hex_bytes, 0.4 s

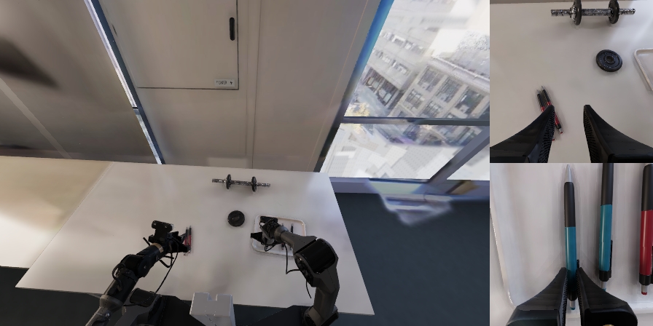R 119 933 383, 4 99 16, 98 -1 -17, 9. L -254 748 331, 26 67 69, 96 -8 -28, 30. Camera 952, 1 71 71, 100 -1 0

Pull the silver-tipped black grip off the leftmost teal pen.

7FB7E26CB89380D879FFF852A429346485FE89FB40
